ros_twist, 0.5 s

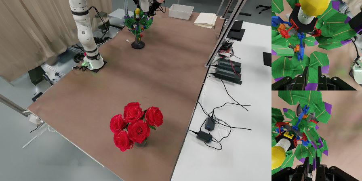R 159 68 374, 44 4 -90, -36 92 -14, 19. L 275 76 311, -53 7 -84, -59 69 43, 21. Camera 859 -1159 866, -32 51 -80, 86 50 -3

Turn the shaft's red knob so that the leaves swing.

right_twist: {linear: {x: -0.023, y: 0.000, z: 0.078}, angular: {x: 0.00, y: 0.00, z: 0.00}}
right_gripper: {position: 0.020}
left_twist: {linear: {x: 0.031, y: 0.040, z: 0.002}, angular: {x: 0.00, y: 0.00, z: 0.00}}
left_gripper: {position: 0.021}
